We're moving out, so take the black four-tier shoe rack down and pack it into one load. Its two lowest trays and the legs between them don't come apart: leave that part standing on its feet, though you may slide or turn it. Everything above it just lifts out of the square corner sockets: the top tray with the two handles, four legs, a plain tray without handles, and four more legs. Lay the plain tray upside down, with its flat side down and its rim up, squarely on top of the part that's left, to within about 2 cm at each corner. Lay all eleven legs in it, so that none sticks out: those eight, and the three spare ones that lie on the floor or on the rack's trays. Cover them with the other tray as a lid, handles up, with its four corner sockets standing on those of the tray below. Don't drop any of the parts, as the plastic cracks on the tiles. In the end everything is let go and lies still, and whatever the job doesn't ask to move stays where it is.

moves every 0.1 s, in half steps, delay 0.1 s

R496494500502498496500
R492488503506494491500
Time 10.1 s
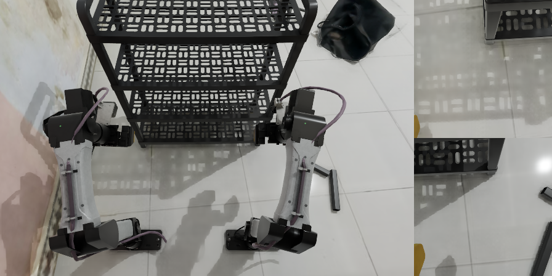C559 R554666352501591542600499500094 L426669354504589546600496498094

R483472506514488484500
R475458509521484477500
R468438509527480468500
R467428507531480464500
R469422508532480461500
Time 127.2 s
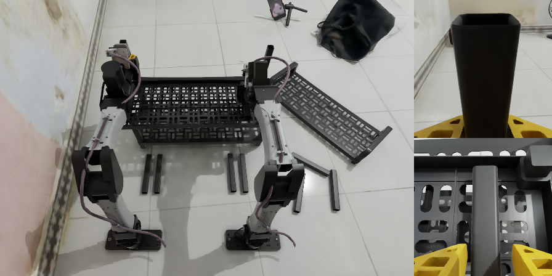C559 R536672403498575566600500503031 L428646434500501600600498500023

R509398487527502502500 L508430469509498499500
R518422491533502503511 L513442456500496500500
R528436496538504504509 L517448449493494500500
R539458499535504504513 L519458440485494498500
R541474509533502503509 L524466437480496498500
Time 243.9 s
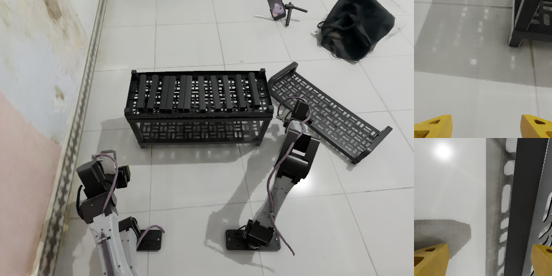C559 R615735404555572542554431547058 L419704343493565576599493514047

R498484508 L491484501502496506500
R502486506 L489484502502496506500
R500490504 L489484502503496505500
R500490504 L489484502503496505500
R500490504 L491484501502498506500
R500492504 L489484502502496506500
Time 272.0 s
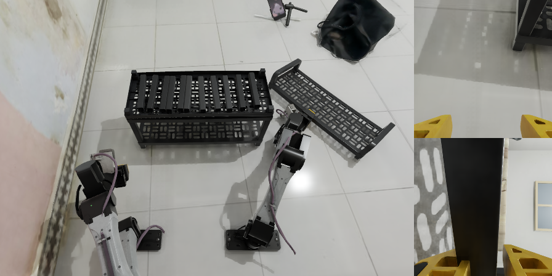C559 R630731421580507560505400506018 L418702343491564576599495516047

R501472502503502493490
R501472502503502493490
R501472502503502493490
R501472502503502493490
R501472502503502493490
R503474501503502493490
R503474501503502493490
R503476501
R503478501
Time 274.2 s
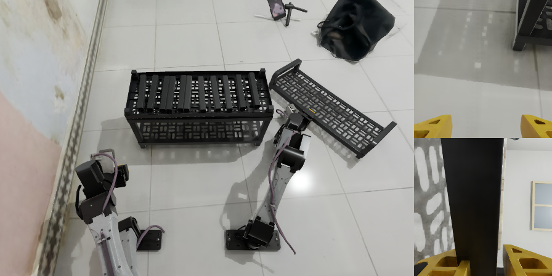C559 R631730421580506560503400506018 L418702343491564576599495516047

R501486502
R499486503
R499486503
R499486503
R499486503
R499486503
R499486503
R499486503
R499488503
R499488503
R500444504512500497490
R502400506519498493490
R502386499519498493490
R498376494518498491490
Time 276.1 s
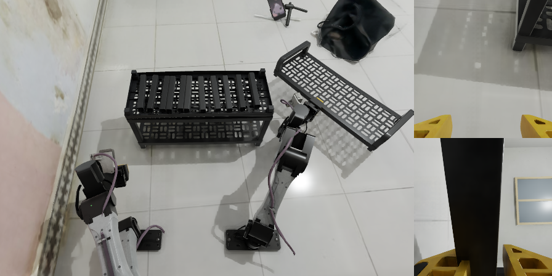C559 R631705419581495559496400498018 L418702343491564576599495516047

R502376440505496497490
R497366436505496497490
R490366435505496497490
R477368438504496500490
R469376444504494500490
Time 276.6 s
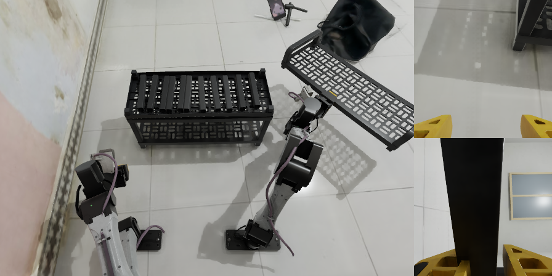C559 R630681407582494557494400498018 L418702343491564576599495516047

R461376449504496500490
R452374455506496498490
R440372462507496500490
R429364470509496499490
R417352477513494499490
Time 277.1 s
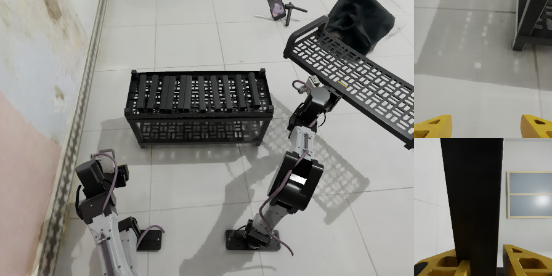C559 R623659397582496557496400500018 L418702343491564576599495516047

R410342477518494495490
R406348475519494497490
R403364474516492499490
R410394477512492500490
R415420483510490501490
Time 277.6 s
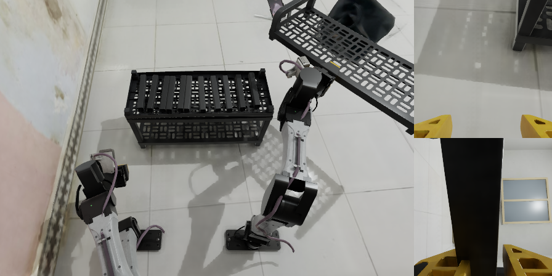C559 R603634394579494561495400496018 L418702343491564576599495516047

R426438488508492502490
R425452493506490501490
R420456494506486501490
R419458492507484500490
R416462492507482500490
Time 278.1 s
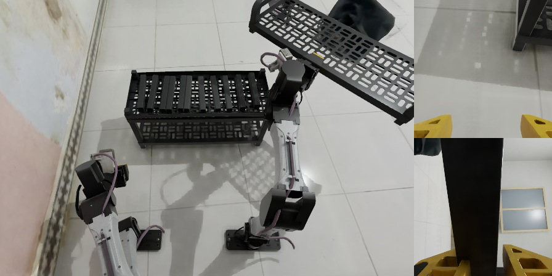C559 R586627393574494567495400496018 L418702343491564576599495516047

R415470493506482501490
R416480494504482502490
R416496499501480502490
R417512503498478501490
R416526506494478502490
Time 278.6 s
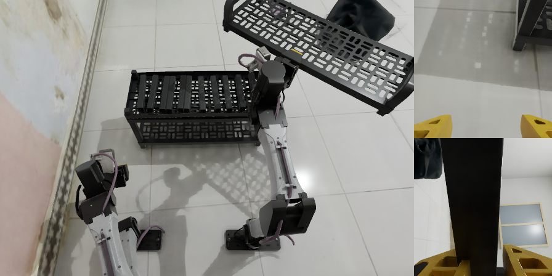C559 R568622393565492575496400493018 L418702343491564576599495516047

R439532508493484500490
R437534509494482502490
R429534507496480500490
R414528503498476501490
R407526500500472500490
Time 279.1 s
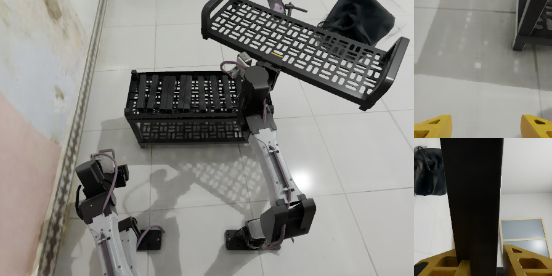C559 R554626393557493582497400494018 L418702343491564576599495516047

R406526498500470500490
R407530500498470501490
R407534500497470499490
R405536499497468499490
R404538497497466499490
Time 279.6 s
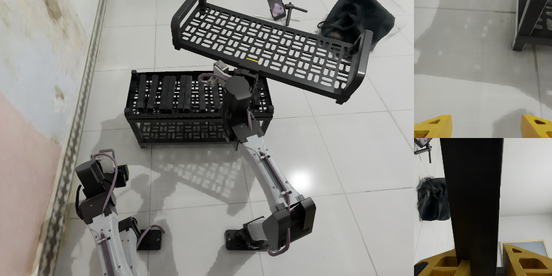C559 R536629391543493590498400493018 L418702343491564576599495516047

R429528500498474501490
R427528497498472501490
R420530494501470502490
R406536491500466500490
R424532496498470501490
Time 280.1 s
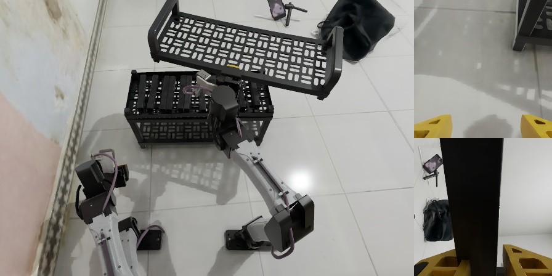C559 R522632389529492595499400492018 L418702343491564576599495516047

R423536494497470499490
R419538492497470499490
R410542489497468499490
R411542490497468499490
R421542496496470500490
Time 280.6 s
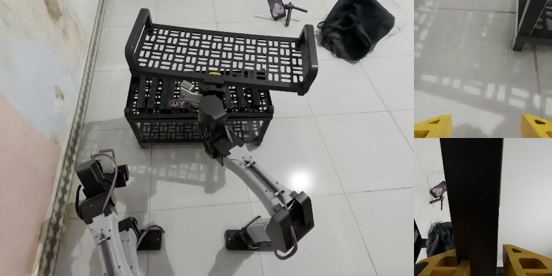C559 R508637386514492599499400492018 L418702343491564576599495516047

R433542500494476499490
R446540504494480499490
R449540506494482499490
R450544508494482499490
R453546508494484499490
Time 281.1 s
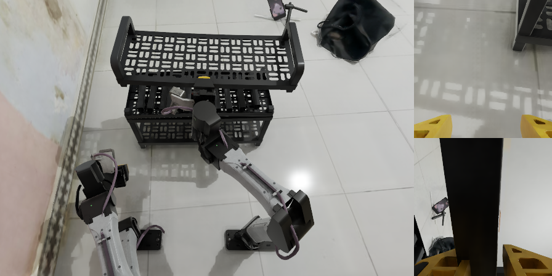C559 R500638384505492600500400491018 L418702343491564576599495516047

R457544511493486497490
R464544514492488498490
R468540513492490498490
R470538512493490497490
R472542515492490498490
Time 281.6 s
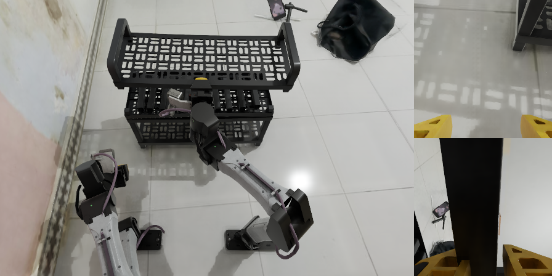C559 R498639384503491600501400491018 L418702343491564576599495516047

R473548517491492496490
R474552519490492495490
R476556522487494494490
R478556521487494494490
R477552519488494496490
R479544516491494496490
R481540515492494498490
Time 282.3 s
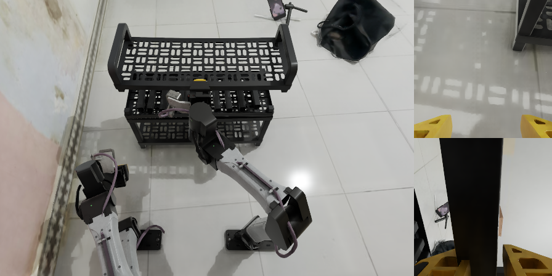C559 R497642385503494600499400494018 L418702343491564576599495516047

R481540515492494498490
R481540515492494498490
R481540515492494498490
R481540515492494498490
R481540515492494498490
R481536512492494498490
R485524507494494499490
R492510503
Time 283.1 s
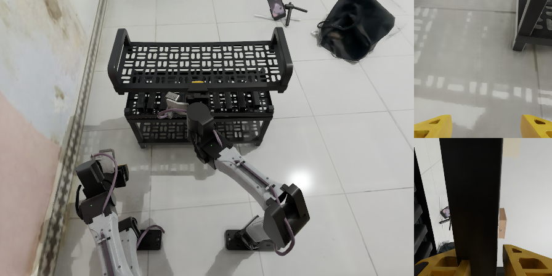C559 R495646386502497600498400497018 L418702343491564576599495516047

hold
hold
hold
hold
hold
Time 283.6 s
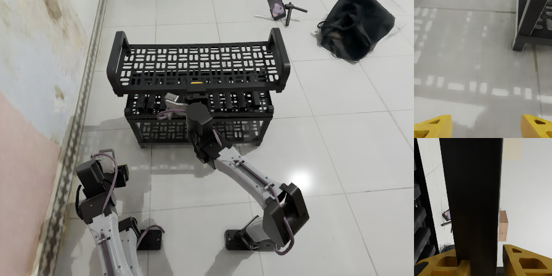C559 R494647387500498600498400498018 L418702343491564576599495516047

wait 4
R503514501499500498490
R503530501495502496490
R503542501
R503540498500502500490
R502546499
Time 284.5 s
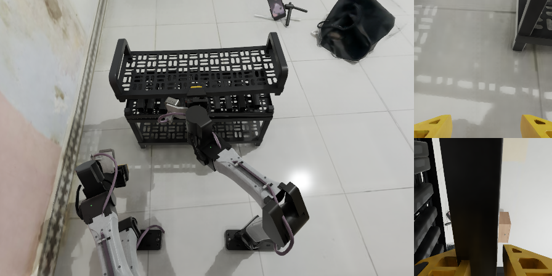C559 R494652386500500600496400500018 L418702343491564576599495516047

R502550499
R500540500
R498540501
R498534501
R498530501
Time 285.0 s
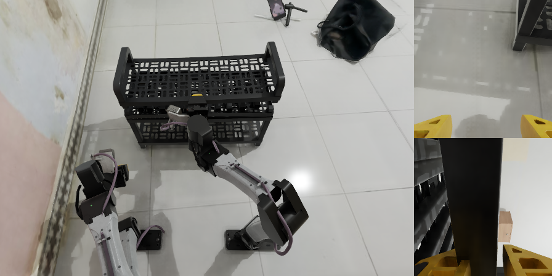C559 R495661386500499600497400499018 L418702343491564576599495516047

R498526501
R498520501500500500490
R501512502
R501506502
hold
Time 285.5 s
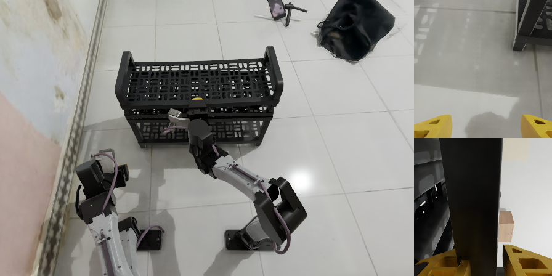C559 R495665386500499600497400499018 L418702343491564576599495516047

hold
R498488501502502503490
R498472501506502506490
R499474503506502506490
R499474503505502504490
R499476503505500504490
R499476503505500504490
R498476501505500504490
R498476501505502504490
R498476501505502504490
R501476502505502504490
R499476503505502504490
R499476503505500504490
R499476503505502504490
R499476503505502504490
R499476503505502504490
R499476503505500504490
R499476503505500504490
R499486503502500503490
R498496504
R496508505
R494518506499502503490
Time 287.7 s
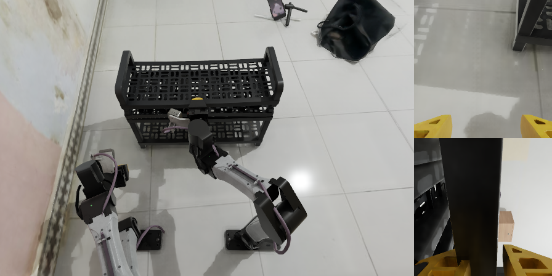C559 R495665386500499600498400499018 L418702343491564576599495516047

R493524504
R496526505
R498522504
R498518504
R498520504
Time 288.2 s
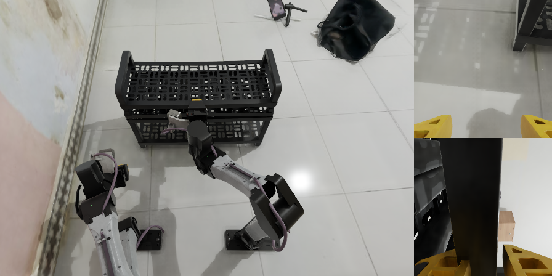C559 R494667387500498600500400498018 L418702343491564576599495516047

R498522504498502501490
R498522504
R499522503
R498522501
R498522501
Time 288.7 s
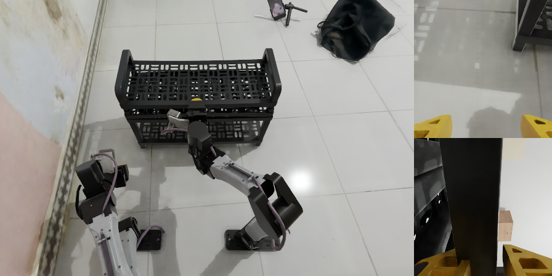C559 R494667387500496600500400496018 L418702343491564576599495516047

R498512501
R500504500498502504490
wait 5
R500502500499502503530
R500502500499502503530
R500502500498500501523
hold
hold
R498504501498500494500
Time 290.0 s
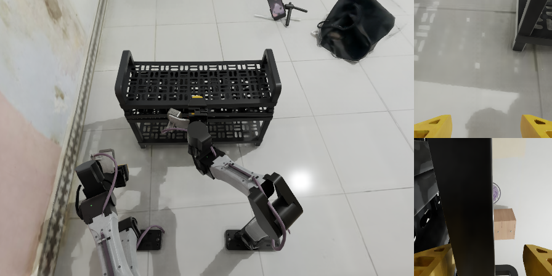C559 R494667387501496600504400496046 L418702343491564576599495516047

R498510497499498491500
R499518491498498489500
R500518474499498491508
R500518460498500489508
R502522444497500488507
R508520442497502488500
R513516449498504489500
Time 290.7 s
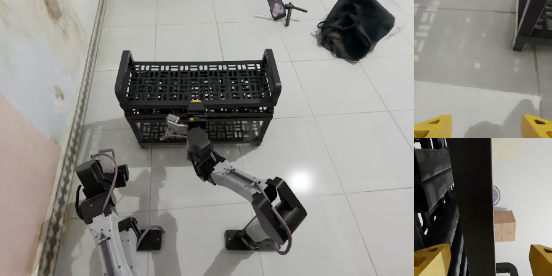C559 R493667381499496600505400496056 L418702343491564576599495516047

R514514458498504489500
R511518465497504488500
R510518470497504488500
R509518473497504488500
R509520480497504488500
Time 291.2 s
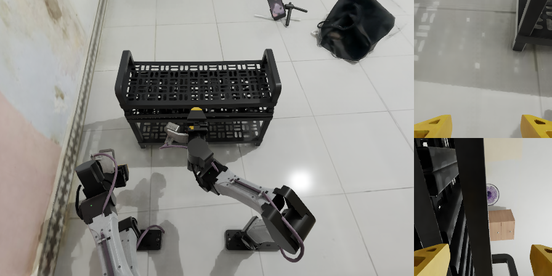C559 R493667373499495600506400495057 L418702343491564576599495516047

R509520480496504486500
R509520480496502486500
R508518483497502488500
R507520489496502486500
R506522494496502486500
